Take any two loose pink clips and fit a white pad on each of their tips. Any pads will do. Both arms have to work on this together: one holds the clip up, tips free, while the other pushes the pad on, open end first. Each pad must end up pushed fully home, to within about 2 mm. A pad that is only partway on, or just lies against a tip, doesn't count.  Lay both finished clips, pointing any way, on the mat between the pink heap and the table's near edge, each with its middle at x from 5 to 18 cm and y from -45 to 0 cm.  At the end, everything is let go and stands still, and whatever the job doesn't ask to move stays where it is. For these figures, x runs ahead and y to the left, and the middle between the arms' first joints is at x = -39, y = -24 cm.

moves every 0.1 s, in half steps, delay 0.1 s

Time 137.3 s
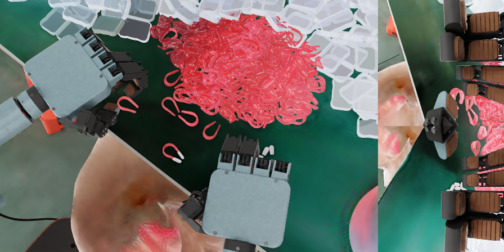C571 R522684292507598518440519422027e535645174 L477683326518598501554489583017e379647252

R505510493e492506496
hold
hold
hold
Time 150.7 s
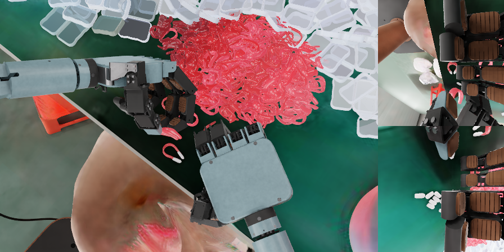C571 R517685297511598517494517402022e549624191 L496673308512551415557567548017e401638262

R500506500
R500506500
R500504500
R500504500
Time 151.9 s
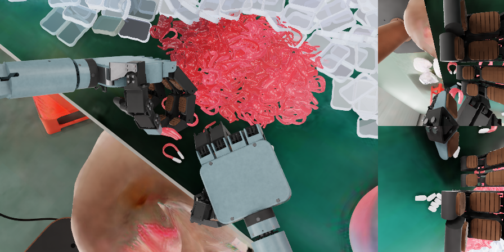C571 R517688297511598517494518402022e547626191 L496673308512551415557567548017e401638262

hold
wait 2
R498502501
R498504501
hold
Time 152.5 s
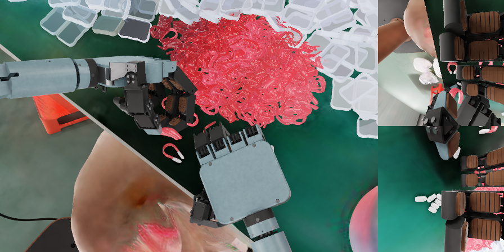C571 R516688297511598517494518402021e547626191 L496673308512551415557567548017e401638262

hold
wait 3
R500502500500500500492
R500504500500500500492
hold
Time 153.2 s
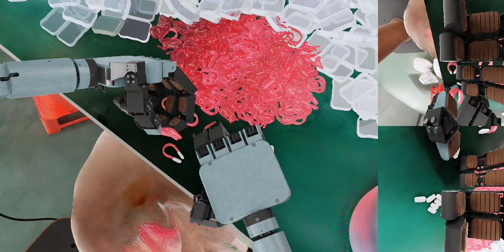C571 R516689297511598517494518402015e546626192 L496673308512551415557567548017e401638262

hold
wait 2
R500502500500500500494
R500504500500500500494
hold
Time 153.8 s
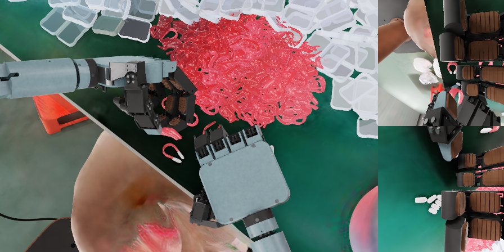C571 R516689298511598517494518402008e546627192 L496673308512551415557567548017e401638262

hold
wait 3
R501478502
R504454502
R500468500
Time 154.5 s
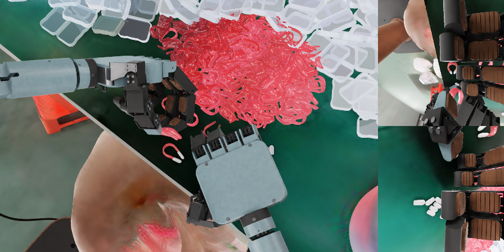C571 R515687297511598517495517402007e547626191 L496673308512551415557567548017e401638262

R503490500
hold
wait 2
R499490498505512503500
R496480498511524504500
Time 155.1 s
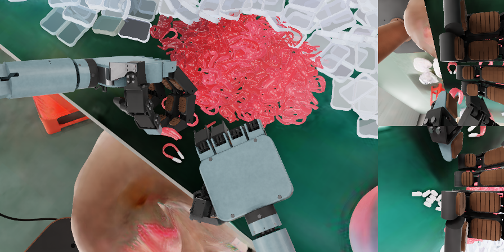C571 R516683298512598518492519402007e549625189 L496673308512551415557567548017e401638262

R492482496509524508500
R491480495509524508500
R489478499511526507500
R486480501510524510500
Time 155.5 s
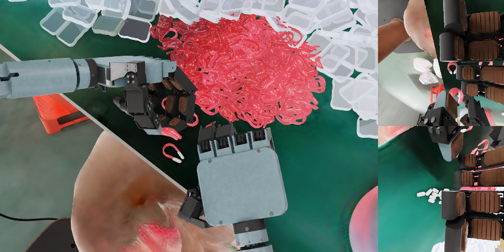C571 R517679297514596523473526407007e546634181 L496673308512551415557567548017e401638262

R483480504512524508500
R483480504511526507500
R481482505511526507500
R479482509512524508500
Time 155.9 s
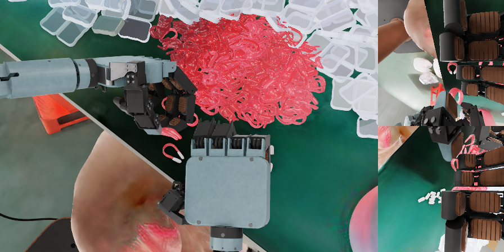C571 R514674298515594529455533417007e535643178 L496673308512551415557567548017e401638262

R478484511511524507500
R476484512511526507500
R473486511511524507500
R475486513511524504500
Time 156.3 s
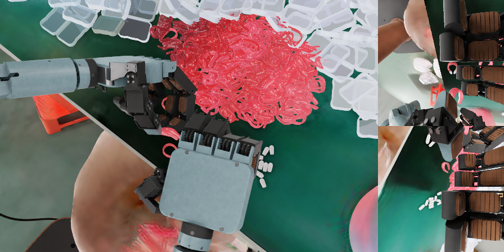C571 R510671300518592534439537430007e521647181 L496673308512551415557567548017e401638262

R484492508505514503500
R491498505
hold
hold
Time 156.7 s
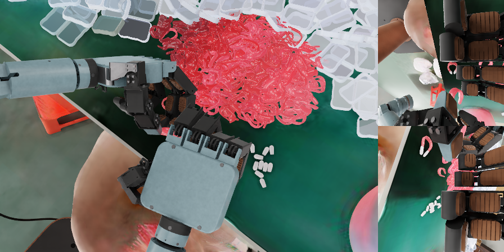C571 R507669302519592536432538437007e512647185 L496673308512551415557567548017e401638262

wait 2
R498500501
R497498503
R497498503
R496500501
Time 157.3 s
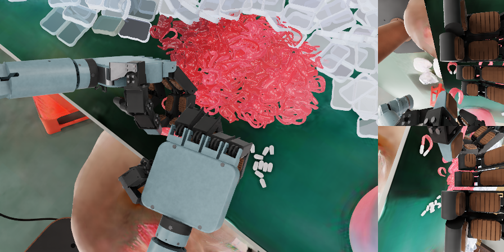C571 R507669302519592535432538437007e512647185 L496673308512551415557567548017e401638262

R496500501
R495498504
R495498504
R497500503
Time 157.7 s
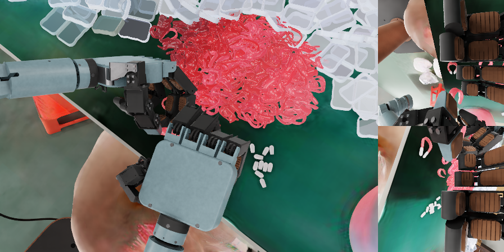C571 R506669302519592535432538437006e511647185 L496673308512551415557567548017e401638262

R497500503
R497498503
hold
hold
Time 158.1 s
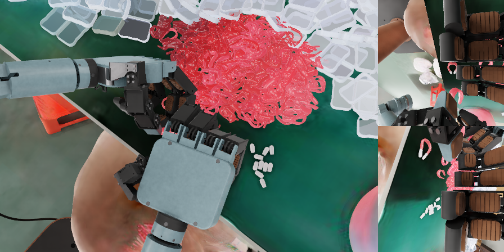C571 R505669303519592535432538437006e511647186 L496673308512551415557567548017e401638262

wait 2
R498500501
R496500501
R496500501
R494500502
R494500502
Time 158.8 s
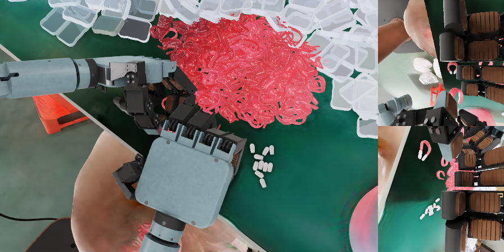C571 R505669303519592535432538437006e510646186 L496673308512551415557567548017e401638262

hold
hold
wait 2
R498500501502498499500
R498500501
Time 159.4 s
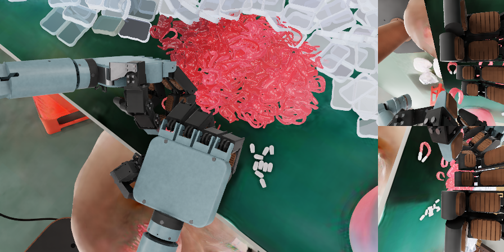C571 R504669303519592536432538437006e510646186 L496673308512551415557567548017e401638262

R497498503
hold
hold
hold
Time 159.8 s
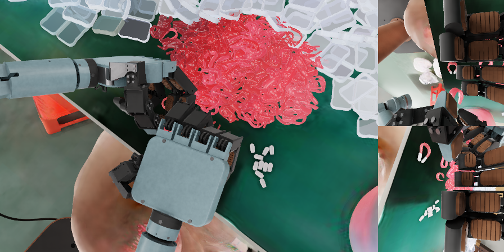C571 R504669304519591536433539437006e510646187 L496673308512551415557567548017e401638262

hold
R497500500
R496500501
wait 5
R498500501
R497500503
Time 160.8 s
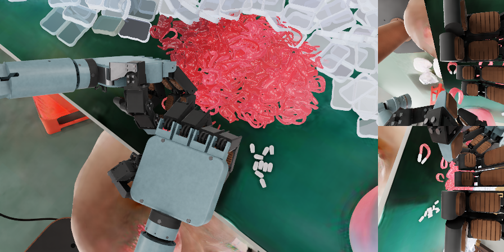C571 R503669304519591536433539437006e509646187 L496673308512551415557567548017e401638262

R497500503
R498500504
hold
hold
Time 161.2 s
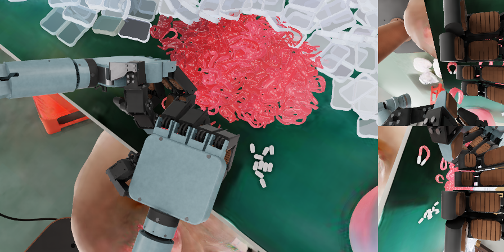C571 R502669304519591536433539437006e509646188 L495673308512551415557567548017e401638262

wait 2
R497500500
R496500498
R496500498
hold
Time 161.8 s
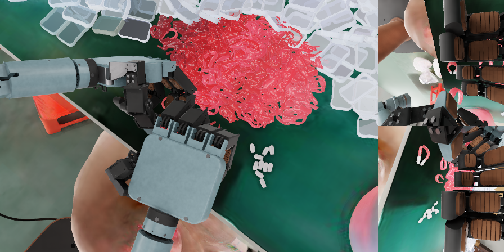C571 R502669305519591536433539437006e508646188 L495673308512551415557567548017e401638262

hold
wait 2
R500500503
R499500506498502501500
R500498503
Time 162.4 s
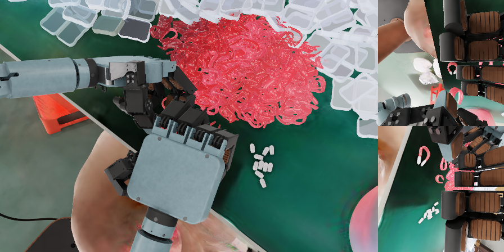C571 R502669305519591536433539437006e508646188 L495673308512551415557567548016e401638262

hold
hold
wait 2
R500498497500500500515
R502496493500500500515
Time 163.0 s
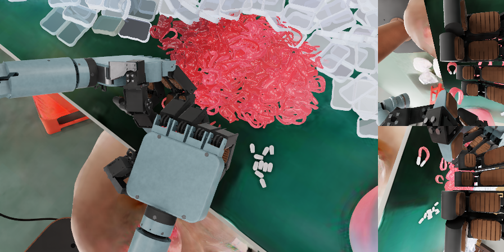C571 R502668305519592535432538437009e508646188 L495673308512551415557567548016e401638262

R502498496500500500507
hold
hold
hold
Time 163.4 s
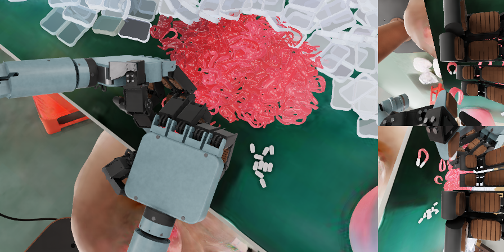C571 R502667304518592536432538437017e509646187 L495673308512551415557567548016e401638262

R515500487e516506485
R543496465e546516458
R551494461e550516454
R529498479e525508474
R506500495
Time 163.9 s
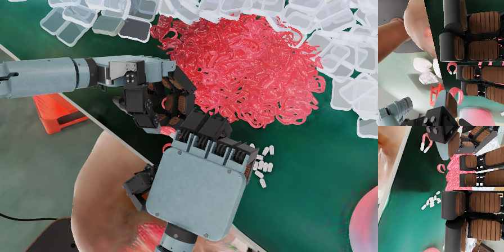C571 R509667299519592536432538437017e515648181 L495673308512551415557567548016e401638262

hold
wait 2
R506504501498498501500e509500498
R520514496494494502500e531498490
R542526491488490504500e559494480
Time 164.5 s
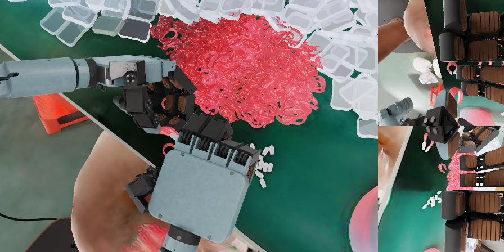C571 R510668298517592535433537436017e518648180 L495673308512551415557567548016e401638262

R560536482482486507500e583486471
R570540469478482508500e598478462
R575540457473482511500e603468452
R575536444471484516500e600458449
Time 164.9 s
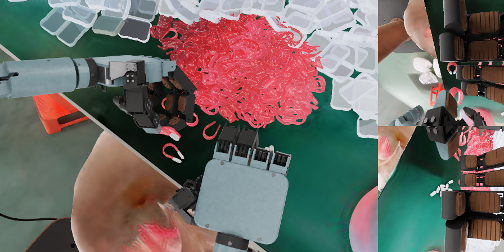C571 R521676293507597522439522424017e534645173 L495673308512551415557567548016e401638262

R569528436473488514500e591452447
R563522428473490514500e578450444
R548514432477492516500e564452448
R534506447482494512500e544462462
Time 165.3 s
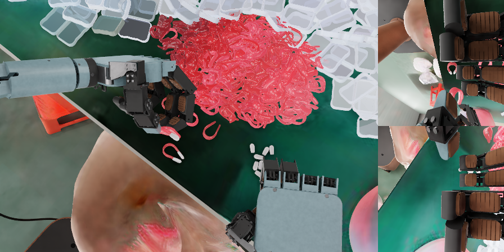C571 R534681280492600502446498416018e552635163 L495673308512551415557567548016e401638262

R521502465488496507500e525476474
R510500487e510490490
hold
hold
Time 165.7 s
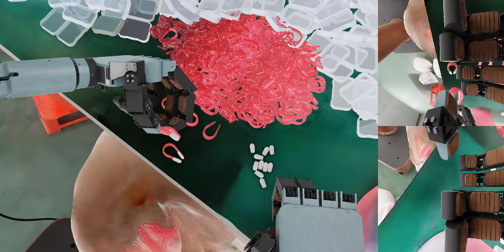C571 R537682274487599495449489415018e557631158 L495673308512551415557567548016e401638262

hold
hold
R500502500500500500540
R500504500500500500540
R500504500500500500540
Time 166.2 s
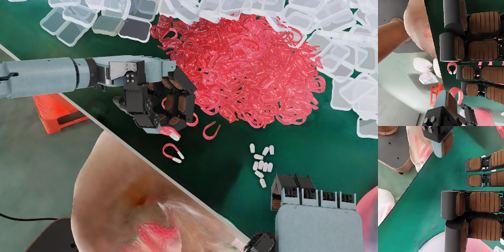C571 R537682274487599495449489415047e558631158 L495673308512551415557567548016e401638262

R500504500499500498530
R499504498499500498515
hold
hold
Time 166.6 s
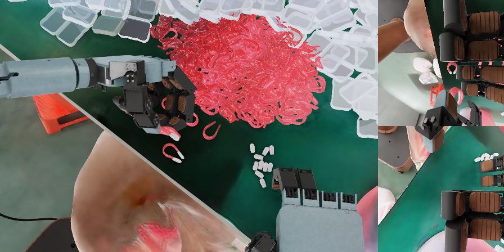C571 R538683273488599494449489415083e558631158 L495673308512551415557567548016e401638262

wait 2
R500504500
R500504500
R500504500
R501504502
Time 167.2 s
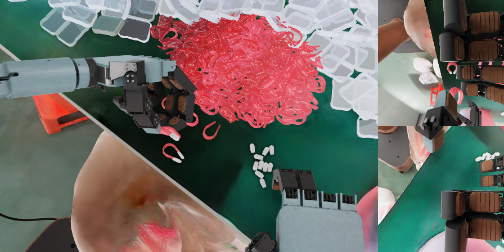C571 R538683273488599494449489415083e557631158 L495673308512551415557567548016e401638262

R501506502
R502506499
hold
R500502500
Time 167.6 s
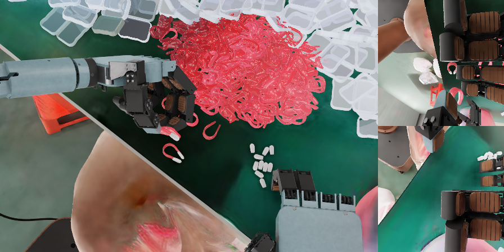C571 R538685273488599494449489415083e557631158 L495673308512551415557567548016e401638262

R500504500
R500506500
R500506500
R500504500
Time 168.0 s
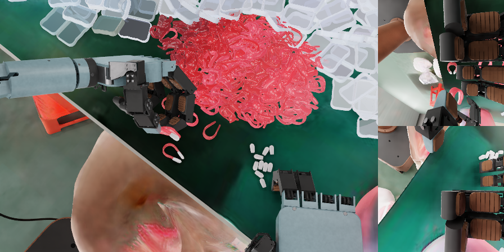C571 R538685273488599494448489415083e557631158 L495673308512551415557567548016e401638262

R500504500
R500504500
R500504500
R500504500
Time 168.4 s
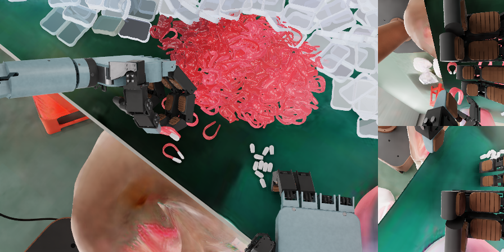C571 R538686273488599494448489415083e557631159 L495673308512551415557567548016e401638262

hold
hold
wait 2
R500498500
R500496500
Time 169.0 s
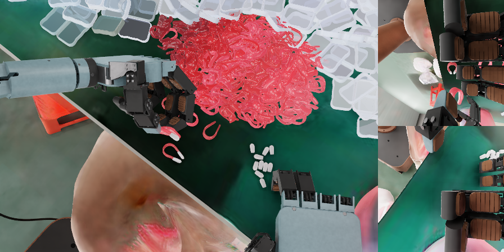C571 R538686273488599495448489415082e557631159 L495673308512551415557567548016e401638262

R497498500
R493498501
R492500499
R493500498
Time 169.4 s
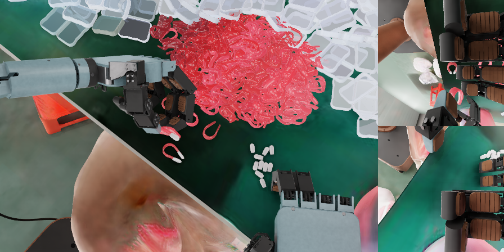C571 R538686273489599494448489415083e557631159 L495673308512551415557567548016e401638262

R490500498
R487498500
R487500500501502502500
R486500499
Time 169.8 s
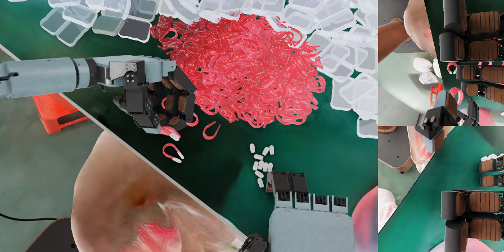C571 R536686273489599494448489415083e556633158 L495673308512551415557567548016e401638262

R487500500500506500500
R487500500500510500500
R484500500500510503500
R487500500500510503500
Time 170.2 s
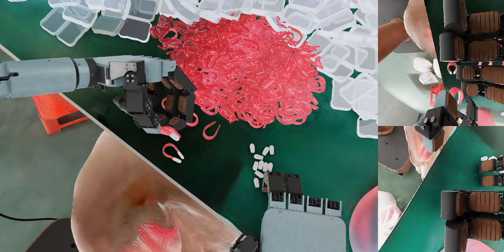C571 R534686273489599495443490418083e553636158 L495673308512551415557567548016e401638262

R486500501501510502500
R484500500501510502500
R489500499500506503500
R493500501500506500500
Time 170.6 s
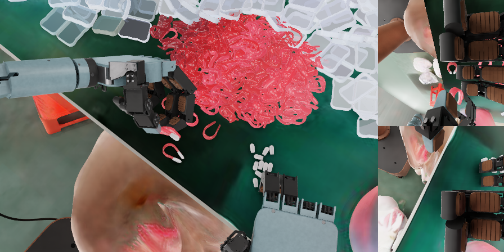C571 R531686273488599496438489423084e549639159 L495673308512551415557567548016e401638262

R493500501500508500500
R490500500500506503500
R492500499500506500500
R493500501
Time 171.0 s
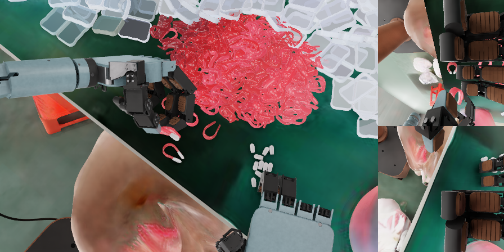C571 R530686273488599497434489426084e547641159 L495673308512551415557567548016e401638262

R491500502501504502500
R494500499500506500500
R494500499500506500500
R493500501
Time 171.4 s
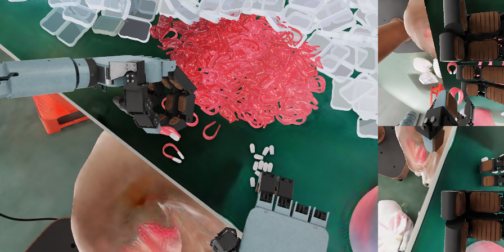C571 R529686273488599497431490428084e544642160 L495673308512551415557567548016e401638262

R493500501500504500500
R496500501500506500500
R496500501
R496500501500504500500
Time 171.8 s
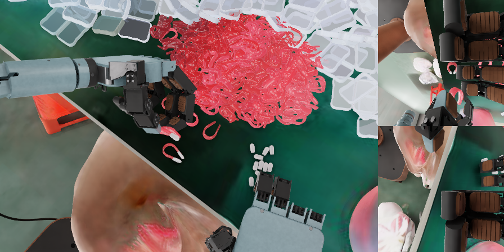C571 R527686273487599498429490431084e542644161 L495673308512551415557567548016e401638262

R496500501
R493500501498504501500
R496500501500506500500
R496498501
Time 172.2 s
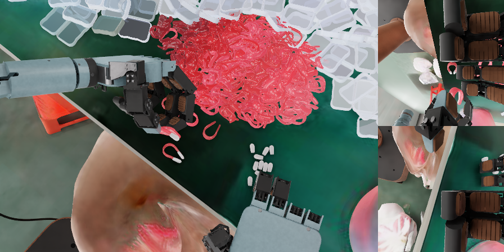C571 R527686273487599498426490433084e540644162 L495673308512551415557567548016e401638262

hold
hold
hold
hold
R503500503500492500500
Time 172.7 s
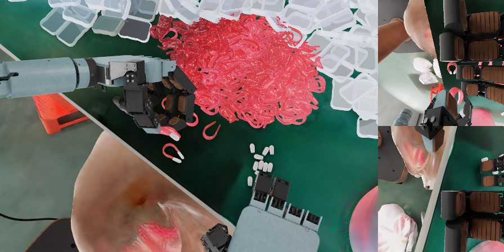C571 R526686273487599499426490434084e540645162 L495673308512551415557567548016e401638262

R505502509500484500500
R501502507499496498500
R493500504499510498500
R484500503500512503500
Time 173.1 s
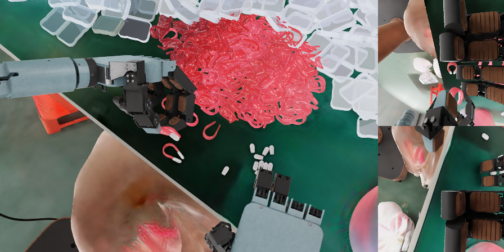C571 R527686275488599498428490431084e541644163 L495673308512551415557567548016e401638262

R486502501501512502500
R485500504500512500500
R485500504500512500500
R485500504501510502500
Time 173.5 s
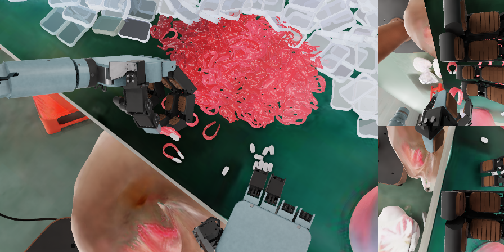C571 R524686275488599499422490438084e535647166 L495673308512551415557567548016e401638262

R485500504500510500500
R485500504500512500500
R485500504498512501500
R491500505498506501500
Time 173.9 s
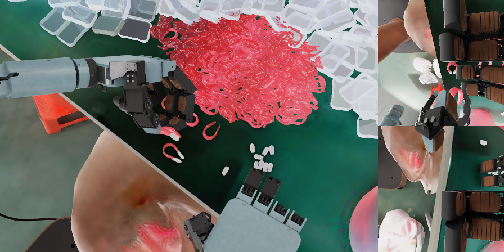C571 R521686276488599500417490445085e529649169 L495673308512551415557567548016e401638262

R491500505501504502500
R493500504500508500500
R493500504500508500500
R490500503501506502500
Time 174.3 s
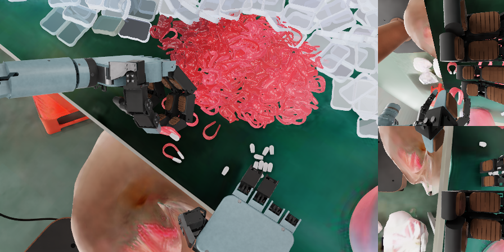C571 R520686277487599501414490450085e525649171 L495673308512551415557567548016e401638262

R493500504500506500500
R493500504500506500500
R493500504
R494500502500504500500
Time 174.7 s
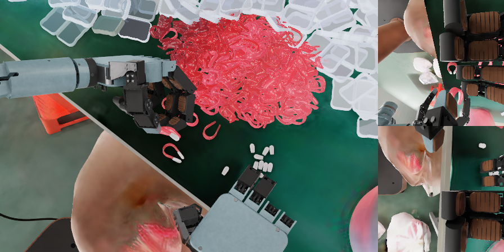C571 R519686277487599502412490454085e522650173 L495673308512551415557567548016e401638262

R494500502500506500500
R493500504
R494500502500504500500
R497500503500506500500
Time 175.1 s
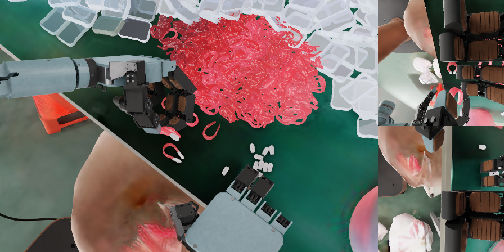C571 R517686278488599502410490457085e519650175 L495673308512551415557567548016e401638262

R497500503
R496500501
R496500501500504500500
R495500504
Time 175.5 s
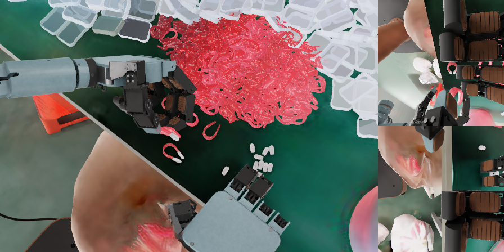C571 R517686278488599502409490459085e517650176 L495673308512551415557567548016e401638262

R497500503
R498500501500504500500
R497500503
R494500502500504500500
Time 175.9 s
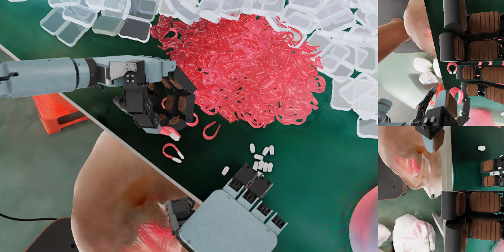C571 R516686279488599503408490461085e515650178 L495673308512551415557567548016e401638262

R496500501
hold
hold
hold
